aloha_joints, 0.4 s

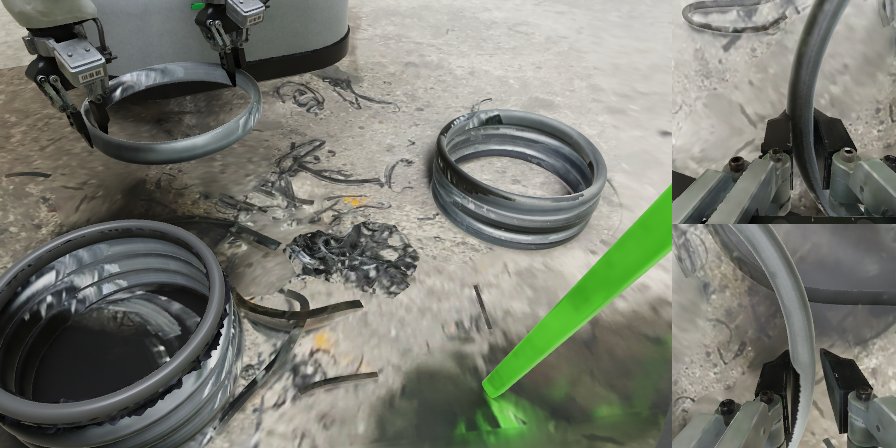R joints 11 28 -96 109 106 -31 31, 294 -282 155, 5 2 -100, 40 -92 0, 21. L joints 19 -77 73 -104 -128 -33 -85, 196 -52 152, 9 4 -100, 39 -92 -1, 13. Camera 946 -231 530, -65 32 -68, 43 90 2
[0.331, -1.340, 1.270, -1.811, -2.227, -0.579, -1.478, 0.12, 0.197, 0.486, -1.683, 1.895, 1.854, -0.543, 0.545, 0.21]

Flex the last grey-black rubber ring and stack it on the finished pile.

[0.291, -1.265, 1.284, -1.850, -2.261, -0.549, -1.429, 0.00, 0.294, 0.442, -1.716, 1.971, 1.900, -0.584, 0.583, 0.55]
